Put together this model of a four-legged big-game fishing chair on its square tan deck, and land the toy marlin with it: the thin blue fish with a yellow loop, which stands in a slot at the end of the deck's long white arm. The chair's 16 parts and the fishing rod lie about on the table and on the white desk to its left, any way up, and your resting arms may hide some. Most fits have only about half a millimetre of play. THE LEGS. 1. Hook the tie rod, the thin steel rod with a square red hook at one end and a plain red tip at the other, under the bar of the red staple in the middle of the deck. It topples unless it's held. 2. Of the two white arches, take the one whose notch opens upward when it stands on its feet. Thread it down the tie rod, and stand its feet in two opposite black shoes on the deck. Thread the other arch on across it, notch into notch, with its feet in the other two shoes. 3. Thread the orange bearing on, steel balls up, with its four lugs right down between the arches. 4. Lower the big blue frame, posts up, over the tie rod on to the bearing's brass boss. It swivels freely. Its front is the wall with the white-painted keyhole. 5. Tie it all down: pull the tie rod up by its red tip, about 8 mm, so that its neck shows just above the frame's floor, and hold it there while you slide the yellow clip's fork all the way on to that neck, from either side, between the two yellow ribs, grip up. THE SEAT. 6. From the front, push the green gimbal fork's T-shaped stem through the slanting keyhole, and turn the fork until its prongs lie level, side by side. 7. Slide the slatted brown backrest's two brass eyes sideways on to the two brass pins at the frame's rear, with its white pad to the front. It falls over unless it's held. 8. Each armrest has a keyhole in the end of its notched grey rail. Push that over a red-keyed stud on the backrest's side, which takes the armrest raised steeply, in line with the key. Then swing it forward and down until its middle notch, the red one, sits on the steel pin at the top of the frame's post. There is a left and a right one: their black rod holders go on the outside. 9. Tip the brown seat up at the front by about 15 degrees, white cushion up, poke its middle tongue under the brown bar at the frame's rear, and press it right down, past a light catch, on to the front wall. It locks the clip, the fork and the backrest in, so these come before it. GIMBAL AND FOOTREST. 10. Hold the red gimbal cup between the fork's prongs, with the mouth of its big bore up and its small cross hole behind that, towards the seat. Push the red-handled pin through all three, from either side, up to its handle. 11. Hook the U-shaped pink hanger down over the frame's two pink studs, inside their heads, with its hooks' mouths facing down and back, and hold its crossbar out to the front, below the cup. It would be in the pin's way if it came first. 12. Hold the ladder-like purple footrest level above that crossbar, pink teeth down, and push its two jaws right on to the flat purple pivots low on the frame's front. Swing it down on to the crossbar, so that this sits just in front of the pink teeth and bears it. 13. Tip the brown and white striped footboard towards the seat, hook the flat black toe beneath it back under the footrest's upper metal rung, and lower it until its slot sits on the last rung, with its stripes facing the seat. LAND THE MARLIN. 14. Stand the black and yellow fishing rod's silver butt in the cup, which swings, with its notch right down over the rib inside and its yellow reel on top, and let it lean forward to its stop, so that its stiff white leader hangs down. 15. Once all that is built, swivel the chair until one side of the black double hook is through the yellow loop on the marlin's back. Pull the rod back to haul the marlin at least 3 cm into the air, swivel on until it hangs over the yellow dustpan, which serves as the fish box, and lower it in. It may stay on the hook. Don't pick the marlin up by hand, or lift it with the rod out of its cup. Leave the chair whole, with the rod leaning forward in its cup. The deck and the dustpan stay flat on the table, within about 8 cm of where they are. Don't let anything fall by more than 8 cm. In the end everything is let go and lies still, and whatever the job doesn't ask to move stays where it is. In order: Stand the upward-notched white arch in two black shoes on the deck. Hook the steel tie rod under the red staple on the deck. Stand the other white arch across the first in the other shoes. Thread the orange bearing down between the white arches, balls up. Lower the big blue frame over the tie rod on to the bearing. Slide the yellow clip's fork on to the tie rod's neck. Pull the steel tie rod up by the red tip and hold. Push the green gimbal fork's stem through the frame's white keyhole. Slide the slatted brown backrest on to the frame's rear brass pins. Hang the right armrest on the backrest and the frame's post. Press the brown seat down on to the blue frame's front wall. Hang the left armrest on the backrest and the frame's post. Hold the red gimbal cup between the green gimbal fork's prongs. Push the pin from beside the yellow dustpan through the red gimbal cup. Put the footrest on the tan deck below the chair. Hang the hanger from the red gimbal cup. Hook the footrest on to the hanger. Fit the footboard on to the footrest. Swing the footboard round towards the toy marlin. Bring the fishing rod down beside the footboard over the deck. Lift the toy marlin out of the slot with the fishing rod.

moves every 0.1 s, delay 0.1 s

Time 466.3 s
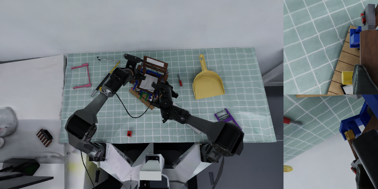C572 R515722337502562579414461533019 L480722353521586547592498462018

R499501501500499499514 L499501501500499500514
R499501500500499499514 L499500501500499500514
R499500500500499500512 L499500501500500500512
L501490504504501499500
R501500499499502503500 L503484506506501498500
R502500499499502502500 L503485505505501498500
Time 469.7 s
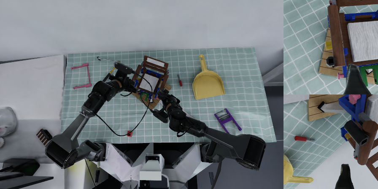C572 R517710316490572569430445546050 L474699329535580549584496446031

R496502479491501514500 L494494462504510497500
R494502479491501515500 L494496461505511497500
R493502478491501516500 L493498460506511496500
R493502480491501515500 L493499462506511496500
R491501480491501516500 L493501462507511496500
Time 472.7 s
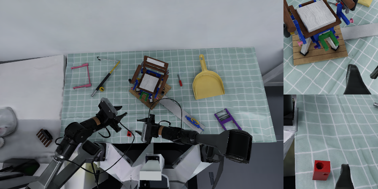C572 R478734280417551524518484597050 L467697294561564547561501421031

R493529486492499503500
R494529486492498503500
R495531485492498502500
R496528485493498502500
R498520489495499502500
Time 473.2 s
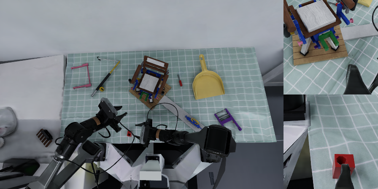C572 R475744276416551519518493598050 L467697294561564547561500421031

R499517492496499501500
R499515494497499501500
R499515494497499501500
R499513494
R499512494
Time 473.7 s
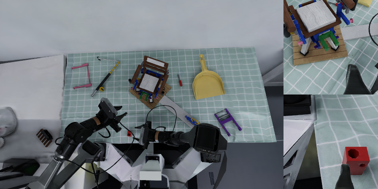C572 R474751273415551516517498599050 L467697294561564547561500421031

R499511495498499501500
R500512496
R500510496
R500507497
R500504497
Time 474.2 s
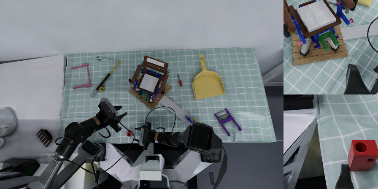C572 R473754272415551515516499599050 L467697294561564547561500421031

R500502499
R500502499
R501502499
R501502499
R501502499
R501502499
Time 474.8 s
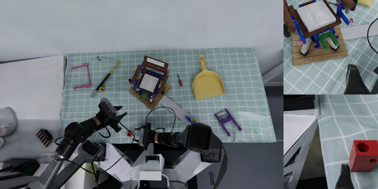C572 R473754272415550515516499599050 L467697294561564547561500421031

R502502499
R502502499
hold
hold
hold
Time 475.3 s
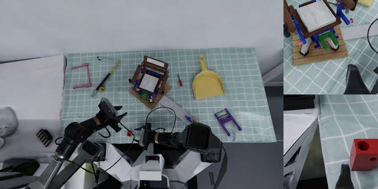C572 R473755272415550514516499599050 L467697294561564547561500421031

hold
R493504500499499500500
R487506501
R483506502499499500500
R482504504
R485504504
R488504504
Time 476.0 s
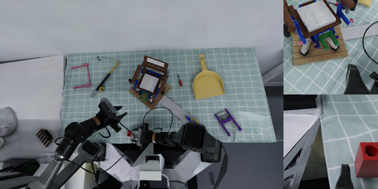C572 R469758272415551512515501599050 L467697294561564547561500421031

R489504504
R490504504
R490504504
R490503504
R492502504500501500460
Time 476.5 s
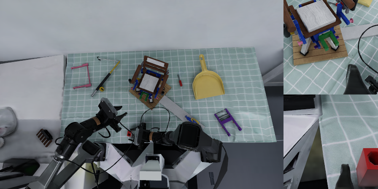C572 R466760272415551512515501599050 L467697294561564547561500421031

R495500503500501500460
R497500503500501500464
R497499503500501500472
R497499503500501500472
R497499503500501500472
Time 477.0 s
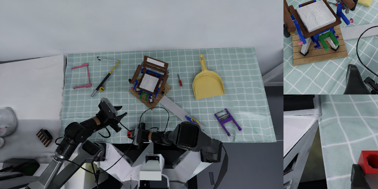C572 R465760272415551512515501599029 L467697294561564547561500421031

R498499503
R498499502
hold
hold
hold
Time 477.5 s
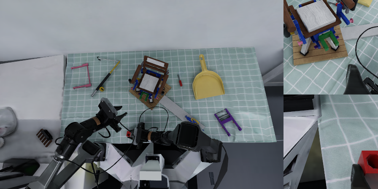C572 R464760273415551513515501599029 L467697294561564547561500421031

hold
R501489501 L503500501497499499500
R503478501 L506500503494498497500
R507467508501502501490 L509499504492497496500
R510461515502504502490 L510496504491497494500
R513465518503505501490 L509494504491497494500
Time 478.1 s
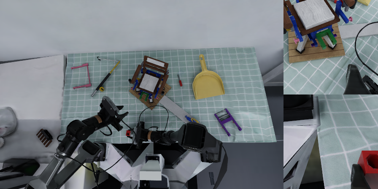C572 R465752274414550514517500599029 L469698295561566544563493423031

R516468523503507500490 L510493505490496493535
R519469526504509500490 L512493506489496493535
R520469528504509500490 L513493507488496493521
R522469528505509501490 L513493507487496492500
R524469527505509501490 L513493508487496492500
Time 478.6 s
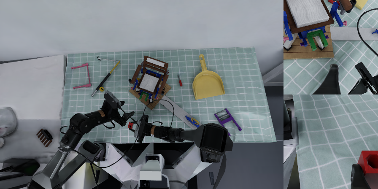C572 R470740283416548525527497596029 L473698298564567537566478428066

R525470527504510501490 L513493508487495492500
R526471526504510500490 L513492509487495492500
R528472526503510500490 L513492509487495491500
R529473524503510500490 L513492509488496491500
R531474523503510500490 L513493510488496491500
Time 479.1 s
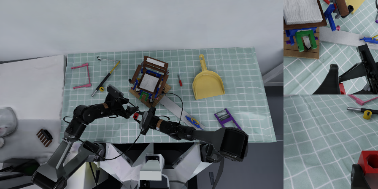C572 R480726295420545540542494591029 L479697302569567528567456440066

R533475523502510500490 L513492511488496491500
R534476522502510500490 L513491511488496491500
R536477521501510500490 L513491511487496491500
R537479520500511499490 L513491512487496491500
R538481519499511499490 L513491512488496491500
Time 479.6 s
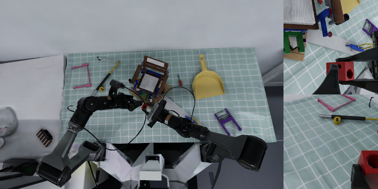C572 R492715304426543552555494583029 L483696307574564521565439454066

R539483518496510498490 L513491514488495491500
R539482519493509499490 L512491515487495491500
R536483517492508499490 L511491514488496491500
R528487516491506499490 L512491517487496489500
R516488512492501501490 L509492511491497492500
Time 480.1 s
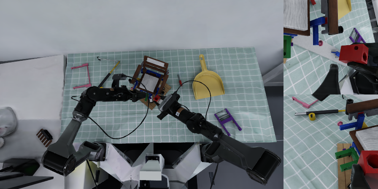C572 R506710311435550557566500575029 L488695314579559517561427470066

R511486514489498504490 L511491514489496491500
R502481522489494509490 L512491518487496489500
R495480531488492512490 L513490523485495487500
R492486524492492510490 L510491517489496490500
R493488526495493511490 L509491516490497490500
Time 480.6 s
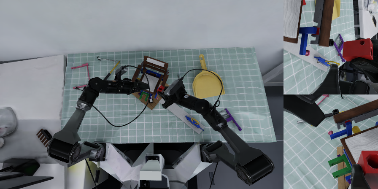C572 R509703322427551546563521575029 L492695323585550513552415491066

R496489530497494511490 L509491516491497490500
R497488534498495512490 L509492517490497490500
R497490522500496509490 L507492511493498493500
R499491518501496508490 L507492512493498493500
R500492516501497507490 L508492513493498492500
